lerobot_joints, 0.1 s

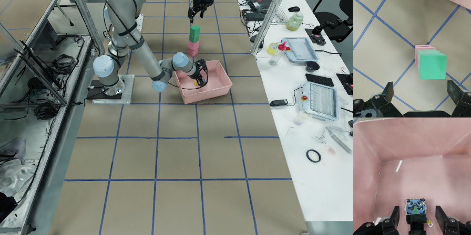R joints 72 -65 129 -183 -68 -26, 599 -320 36, 53 22 -82, 26 -96 -9, 62. L joints -111 -112 -77 -82 90 29, 558 26 250, -1 0 -100, -76 -65 0, 87. Camera 419 -1153 984, 0 50 -87, 100 0 0
{"right_j1.pos": 72.3, "right_j2.pos": -64.9, "right_j3.pos": 128.9, "right_j4.pos": -183.2, "right_j5.pos": -68.1, "right_j6.pos": -25.9, "right_grip.pos": 70, "left_j1.pos": -110.6, "left_j2.pos": -111.6, "left_j3.pos": -76.7, "left_j4.pos": -81.8, "left_j5.pos": 90.3, "left_j6.pos": 28.9, "left_grip.pos": 100}

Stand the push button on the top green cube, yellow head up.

{"right_j1.pos": 73.0, "right_j2.pos": -62.6, "right_j3.pos": 127.8, "right_j4.pos": -184.5, "right_j5.pos": -68.5, "right_j6.pos": -25.3, "right_grip.pos": 25, "left_j1.pos": -101.1, "left_j2.pos": -107.7, "left_j3.pos": -80.5, "left_j4.pos": -81.7, "left_j5.pos": 90.2, "left_j6.pos": 38.4, "left_grip.pos": 100}
